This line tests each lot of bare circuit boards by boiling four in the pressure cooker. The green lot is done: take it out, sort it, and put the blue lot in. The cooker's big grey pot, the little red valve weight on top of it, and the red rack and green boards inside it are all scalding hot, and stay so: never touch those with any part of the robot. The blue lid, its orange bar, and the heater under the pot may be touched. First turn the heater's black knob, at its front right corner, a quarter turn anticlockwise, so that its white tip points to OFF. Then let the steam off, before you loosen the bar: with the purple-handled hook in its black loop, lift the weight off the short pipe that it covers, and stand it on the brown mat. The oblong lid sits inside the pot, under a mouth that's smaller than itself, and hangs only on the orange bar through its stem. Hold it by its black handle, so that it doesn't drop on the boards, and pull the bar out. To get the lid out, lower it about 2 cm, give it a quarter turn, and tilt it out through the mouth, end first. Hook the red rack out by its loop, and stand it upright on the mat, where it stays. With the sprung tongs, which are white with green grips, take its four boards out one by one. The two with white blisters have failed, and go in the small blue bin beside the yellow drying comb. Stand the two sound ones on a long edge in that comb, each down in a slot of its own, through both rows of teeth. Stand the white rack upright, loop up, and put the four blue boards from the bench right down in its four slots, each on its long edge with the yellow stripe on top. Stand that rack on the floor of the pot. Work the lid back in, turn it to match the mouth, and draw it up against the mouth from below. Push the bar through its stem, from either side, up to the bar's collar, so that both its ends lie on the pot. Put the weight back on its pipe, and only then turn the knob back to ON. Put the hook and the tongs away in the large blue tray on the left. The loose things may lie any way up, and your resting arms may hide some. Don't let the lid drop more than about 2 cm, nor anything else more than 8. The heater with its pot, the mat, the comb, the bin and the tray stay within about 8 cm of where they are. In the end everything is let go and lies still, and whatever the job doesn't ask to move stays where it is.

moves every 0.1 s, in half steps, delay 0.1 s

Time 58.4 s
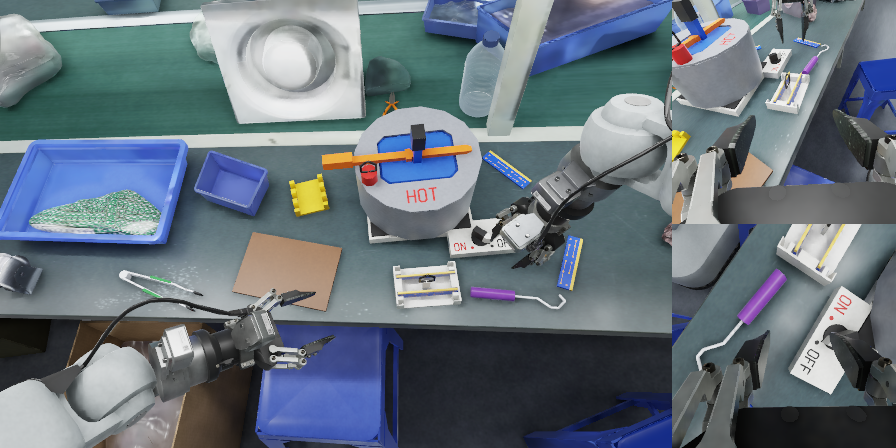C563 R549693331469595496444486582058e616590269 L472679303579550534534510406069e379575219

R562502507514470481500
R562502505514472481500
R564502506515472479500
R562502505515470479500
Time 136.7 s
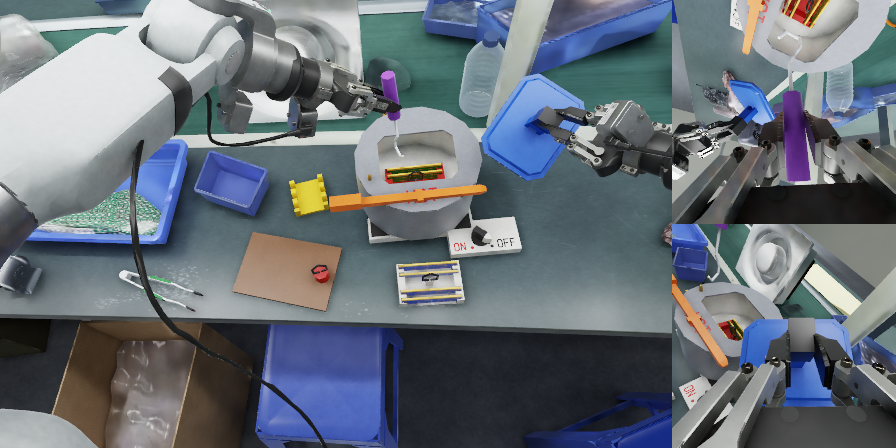C563 R554641358440535572561463570022e641607230 L507635369568567529453510588018e415563273

L529502525523530515490
L526512532520530510490
L527520534517532508490
L514540540510528500490
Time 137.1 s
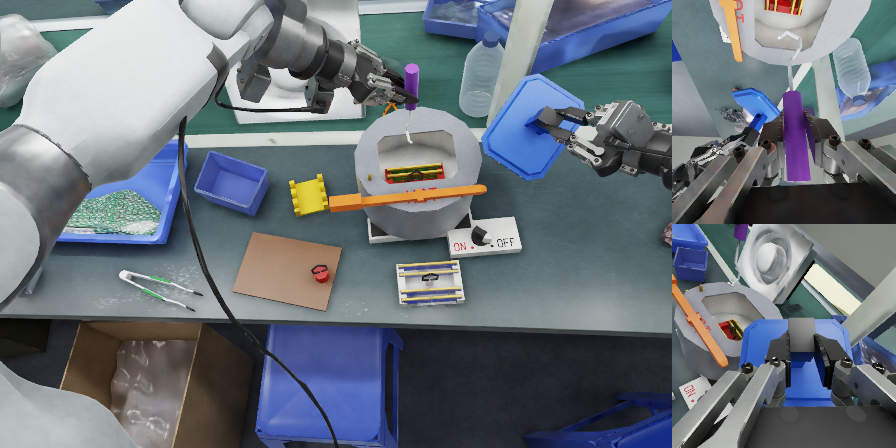C563 R554641358440535572561463570022e641607230 L513636373569569523474493596018e425564280

L505552544501524494490
L495564534499514496490
L499562522
L503554507
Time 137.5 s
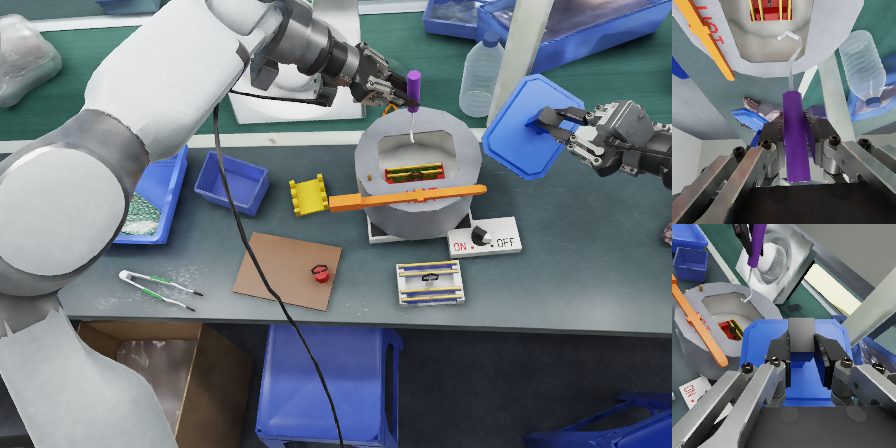C563 R554641358440535572561463570022e641607230 L514647379573567515488491599018e430574290

L502548502
L500542500
L498526500
L498522500
